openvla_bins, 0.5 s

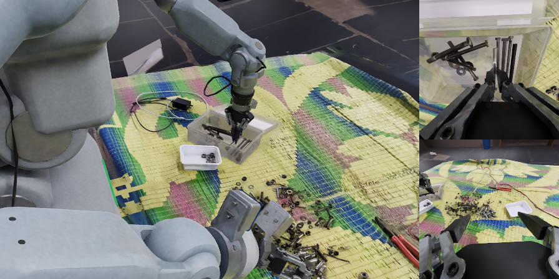R 144 190 717, 61 16 77, 65 46 -61, 101. L 82 5 1304, -9 81 57, 84 38 -40, 7. Camera 809, 0 -81 -59

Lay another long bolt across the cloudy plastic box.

128 128 128 128 128 128 255 128 135 134 128 129 128 56
